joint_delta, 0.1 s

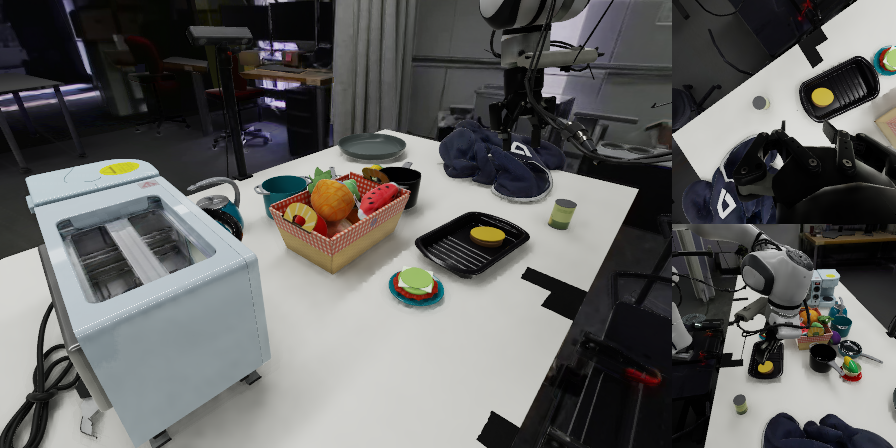R joints -23 24 -18 -97 4 104 -6, 452 -370 188, -26 14 -96, 59 81 -4, 68. Camera 246 448 435, 59 -63 -51, -74 -68 -1

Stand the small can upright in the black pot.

R448507488502461486337500
